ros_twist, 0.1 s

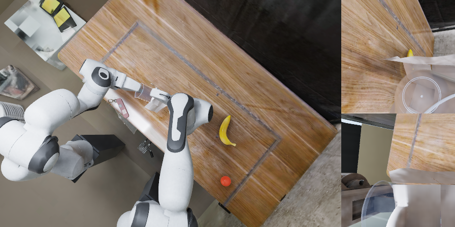R 486 109 277, -29 83 -48, 17 -45 -88, 9. L 462 191 216, 30 -81 -50, 17 -47 87, 4. Camera 399 -53 1456, 6 5 -100, 65 -76 0

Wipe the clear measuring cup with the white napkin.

right_twist: {linear: {x: 0.006, y: -0.014, z: 0.006}, angular: {x: 0.00, y: 0.00, z: 0.00}}
right_gripper: {position: 0.000}
left_twist: {linear: {x: 0.000, y: 0.000, z: 0.000}, angular: {x: 0.00, y: 0.00, z: 0.00}}
left_gripper: {position: 0.000}
